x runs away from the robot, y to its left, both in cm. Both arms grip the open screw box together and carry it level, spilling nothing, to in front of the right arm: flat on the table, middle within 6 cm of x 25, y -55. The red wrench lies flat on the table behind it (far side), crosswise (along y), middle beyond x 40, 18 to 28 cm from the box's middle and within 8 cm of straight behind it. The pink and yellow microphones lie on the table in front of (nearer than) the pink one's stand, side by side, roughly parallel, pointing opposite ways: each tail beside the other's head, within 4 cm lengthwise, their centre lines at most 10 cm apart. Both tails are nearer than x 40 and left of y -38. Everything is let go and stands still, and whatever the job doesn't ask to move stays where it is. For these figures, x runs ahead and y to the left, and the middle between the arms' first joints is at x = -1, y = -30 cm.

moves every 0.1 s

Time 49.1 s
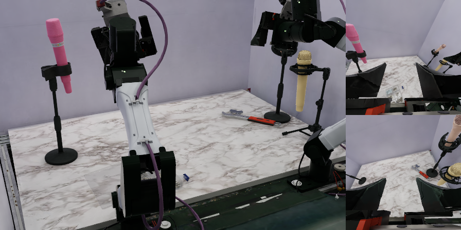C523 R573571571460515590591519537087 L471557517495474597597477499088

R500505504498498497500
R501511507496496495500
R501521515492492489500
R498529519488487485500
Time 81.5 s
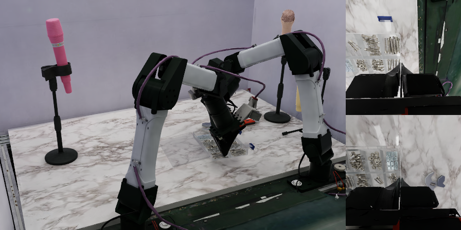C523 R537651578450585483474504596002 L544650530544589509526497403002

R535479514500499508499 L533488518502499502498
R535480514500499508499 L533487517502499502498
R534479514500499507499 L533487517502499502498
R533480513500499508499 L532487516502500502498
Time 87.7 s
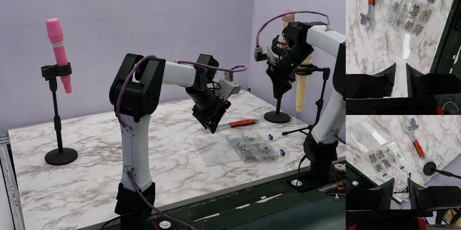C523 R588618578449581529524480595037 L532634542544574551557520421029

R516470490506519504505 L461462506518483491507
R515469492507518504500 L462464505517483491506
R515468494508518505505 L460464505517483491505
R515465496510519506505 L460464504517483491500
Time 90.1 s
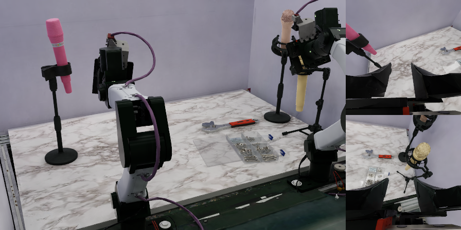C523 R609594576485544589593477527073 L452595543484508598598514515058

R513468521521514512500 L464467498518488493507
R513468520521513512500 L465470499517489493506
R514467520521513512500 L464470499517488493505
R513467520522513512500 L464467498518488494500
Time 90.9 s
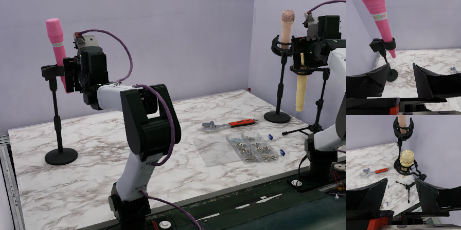C523 R615591585498526597599490505081 L431590543464495593593499536068

R508470511517507507506 L481460496515492499500
R508472509516506506500 L482463495514492500500
R507471507515506505500 L485466495513493500500
R507471506514505504500 L487468495512493500500
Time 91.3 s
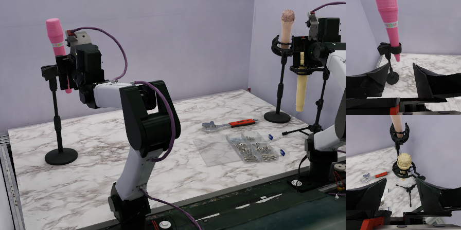C523 R616591587501521598600493500084 L426587543459491591591495540068

R506472506514505504500 L489468496512494500500
R506474505513504504500 L489468496512494500500
R506475505513504504500 L489468495511494501500
R506474504512504504500 L490470495511494501500
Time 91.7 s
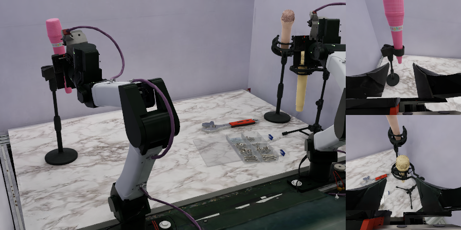C523 R617590588504518598600496497084 L423585543456489589590492543068

R504474503512503503500 L493471495510495501500
R503474502511503502500 L496472495509496501500
R503476502510503502500 L497473495509496502500
R503476502510502501500 L498474495509496502500
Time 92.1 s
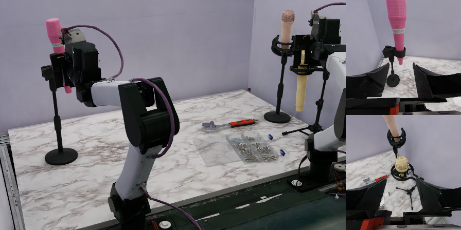C523 R618589588505517598600497495084 L422584543455488588589491544068

R503476501510502501500 L498476495508496502500
R502476501510502501500 L498476496508497501500
R501477501510501501500 L499477496508497501500
R502477501510501501500 L499477496508497501500
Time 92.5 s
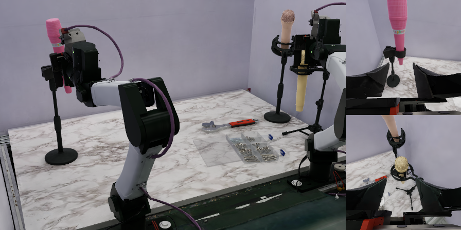C523 R618589588505516599600497495084 L422584542454488588589491545068

R502477501510501501500 L499477496507497502500
R501477501509501501500 L499477496507497502500
R501477501509501501500 L499477496507497502500
R501477501509501501500 L499477496507497502500
R501477501509501501500 L499477496507497502500
R501477501509501501500 L499478496507498502500
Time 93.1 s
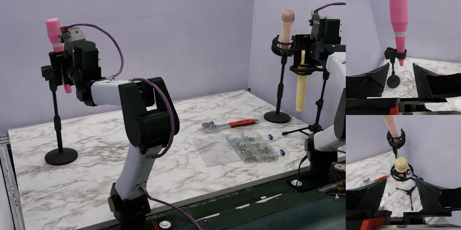C523 R618589588505515599600497495084 L421582542453485587588490546068

R501478501509501501500 L501483497506499501500
R501481500508501501500 L502489498504500501500
R501485500506501501500 L502494498
R501489500504500501500 L502495498
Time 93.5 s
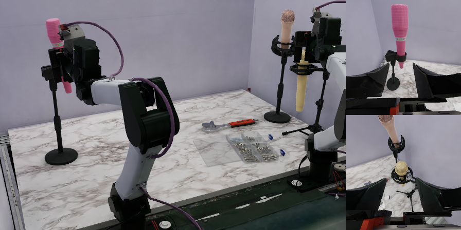C523 R618585589506510599600498494084 L421579542452483586588490546068

R501492500 L502495498
R500493499 L502496498
R499494499 L502496498
R499494499 L502496498
R499494499 L502496498
R499494499 L502496498
R499494499 L502496498
R499494499 L502497498
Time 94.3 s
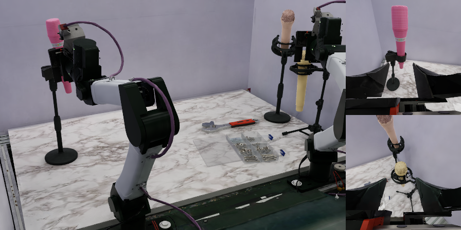C523 R618585589507510599600498494084 L421579542452482586588489546068

R499494499 L502497499
R499494500 L502498499
R499495500
R499495500
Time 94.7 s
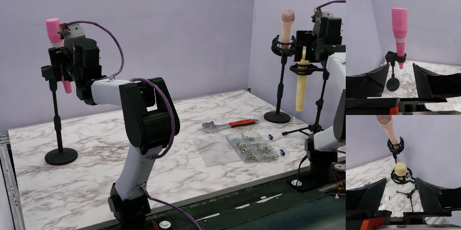C523 R619585589507509599600499493084 L421578542453481586588489546068

R499496500
R499496500
R499496500
R499496500
R499496500
R499496500
R499496500
R499496500
R499496500
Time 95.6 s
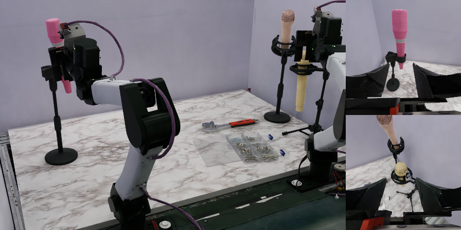C523 R618585589506509599600499494084 L421578541452481586588489546068

R499501506 L495500507
R499505513 L491499514
R499512523 L485497524
R500520530 L481497530
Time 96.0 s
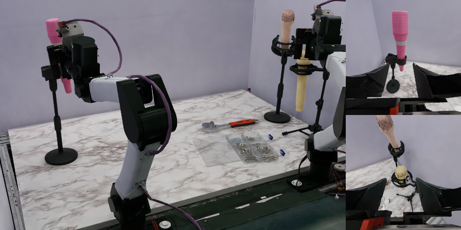C523 R619583592506505600600499494084 L419577545452481586588489547068

R501527531497501499500 L481497530
R500524522497500499500 L487497521
R499518518 L491496517
R499512514 L493495516
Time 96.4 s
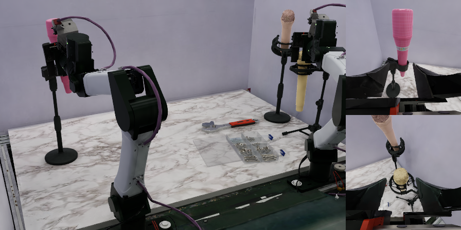C523 R619587599506507600600499494084 L415577551451481585587489547068

R499513514 L492495517
R499516513 L492498517
R499519513496500499500 L493501515
R499520511496500499500 L494501514
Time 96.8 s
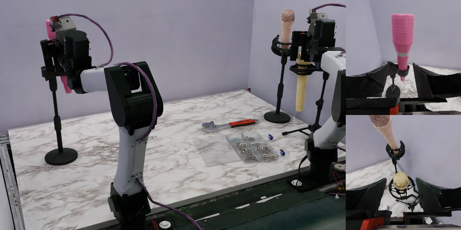C523 R619587603506505600600499494084 L412575554452481585587489547068

R499518510496500499500 L495500514
R499517509497500499500 L495500514
R499516507497500499500 L496500512
R499515505 L497501510
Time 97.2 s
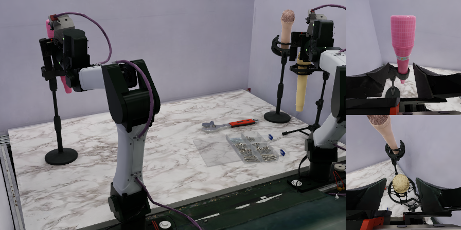C523 R619588605506506600600499494084 L411575556452481585587489547068

R499516502497500499500 L498502508
R499515501497500499500 L499502507
R499515500497500499500 L499502507
R498516500496500499500 L499502507
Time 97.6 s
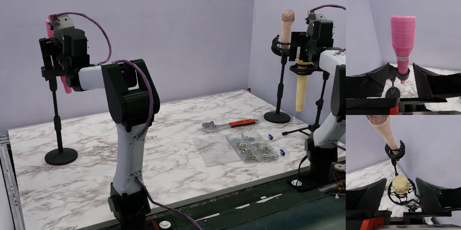C523 R619588606506506600600499494084 L411575556451481585587489547068

R498517500496500499500 L499502507
R499517500496500499500 L499502507
R499517500496500499500 L499503507
R499517500496500499500 L499503506
R498516500496500499500 L500503503
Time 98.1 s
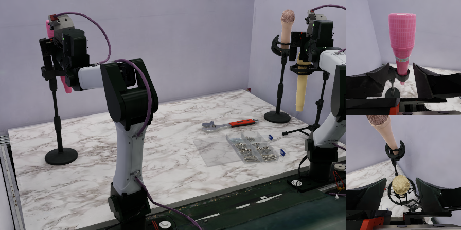C523 R619589606506506600600499494084 L411575558452481586588489547068

R498516500496500499500
R499515500496500499500
R499512500497501499500
R499512500497501499500
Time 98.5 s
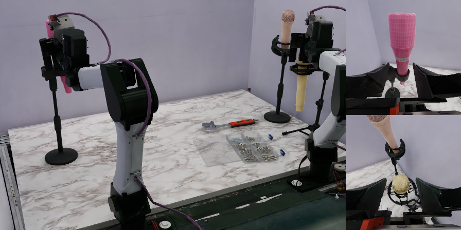C523 R619589606506507600600499494084 L411575558452481586588489547068

R499512500497501499500
R500512500497501499500
R501512500497501499500
R501510500
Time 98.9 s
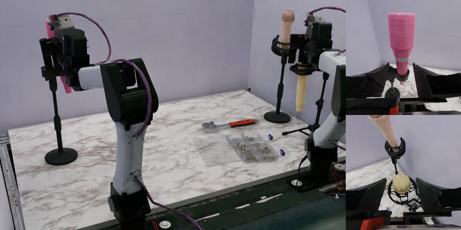C523 R619591606506507600600499494084 L411575558452481586588489547068

R501507500
R501507500
R501507500
R501507500
R501507500
R500505500
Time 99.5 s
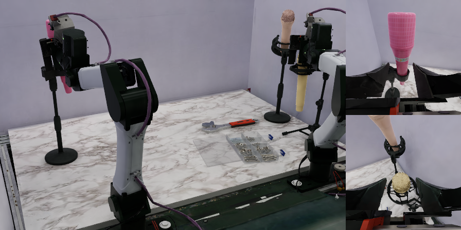C523 R619592606507508599600499493084 L411575558452481586588489547068

R500503500
hold
hold
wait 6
R500501500500500500460 L500499500499499501460
